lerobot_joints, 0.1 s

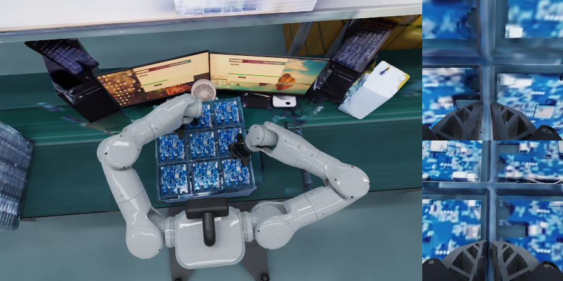R joints 36 -22 -36 -125 51 37 54, 307 -130 209, -2 41 -91, 100 4 -1, 6. L joints -32 -74 40 -83 -35 54 -77, 446 130 211, -2 31 -95, -100 -4 0, 6. Camera 8 -14 1266, 34 -2 -94, -7 -100 -1
{"right_j1.pos": 35.6, "right_j2.pos": -22.1, "right_j3.pos": -36.0, "right_j4.pos": -125.1, "right_j5.pos": 50.6, "right_j6.pos": 36.9, "right_j7.pos": 54.1, "right_grip.pos": 8, "left_j1.pos": -32.0, "left_j2.pos": -74.4, "left_j3.pos": 39.8, "left_j4.pos": -83.0, "left_j5.pos": -34.8, "left_j6.pos": 53.6, "left_j7.pos": -77.1, "left_grip.pos": 7}

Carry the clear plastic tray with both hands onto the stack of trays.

{"right_j1.pos": 36.0, "right_j2.pos": -20.4, "right_j3.pos": -36.3, "right_j4.pos": -125.2, "right_j5.pos": 49.1, "right_j6.pos": 36.2, "right_j7.pos": 55.3, "right_grip.pos": 0, "left_j1.pos": -32.5, "left_j2.pos": -76.4, "left_j3.pos": 41.0, "left_j4.pos": -82.1, "left_j5.pos": -38.0, "left_j6.pos": 53.5, "left_j7.pos": -75.3, "left_grip.pos": 0}
